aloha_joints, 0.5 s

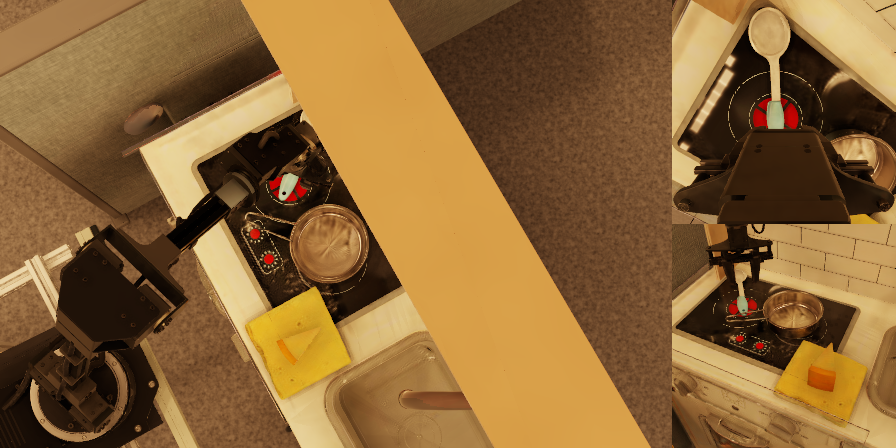R joints 20 24 6 1 58 -19, 342 121 64, 0 0 -100, 61 -79 0, 30. Camera 273 -112 1296, 7 12 -99, 89 -46 0
[0.342, 0.413, 0.106, 0.022, 1.017, -0.340, 0.53]

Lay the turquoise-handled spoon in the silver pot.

[0.369, 0.454, 0.096, 0.016, 1.002, -0.320, 0.54]
